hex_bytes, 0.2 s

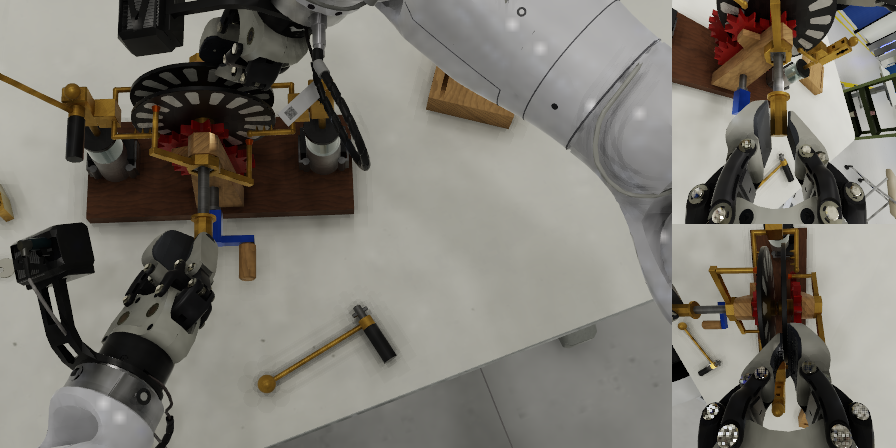R -91 721 376, -49 87 -2, -3 1 100, 4. L -117 777 236, 32 35 88, 72 -70 2, 16. Camera 925, 0 95 31, 100 0 0

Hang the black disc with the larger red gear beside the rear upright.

7F8800811800800800FFF800800800800800800FFF
